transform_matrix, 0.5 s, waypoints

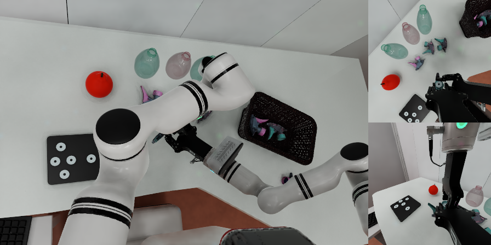R 332 -27 139, 66 60 -45, 67 -74 0, 31. L 336 -25 159, 0 0 -100, -75 -67 0, 34. Camera 158 207 861, 24 -35 -91, -10 -94 34
right matrix: 0.339 0.668 0.663 0.332 0.299 -0.744 0.597 -0.027 0.892 -0.004 -0.452 0.139; gripper: 0.031
left matrix: 0.666 -0.746 -0.004 0.336 -0.746 -0.666 0.001 -0.025 -0.003 0.003 -1.000 0.159; gripper: 0.034

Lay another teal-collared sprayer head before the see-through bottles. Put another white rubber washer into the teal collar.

right matrix: 0.338 0.668 0.663 0.332 0.300 -0.744 0.597 -0.027 0.892 -0.003 -0.452 0.139; gripper: 0.000
left matrix: 0.673 -0.740 0.005 0.342 -0.740 -0.673 0.002 -0.019 0.002 -0.005 -1.000 0.162; gripper: 0.032
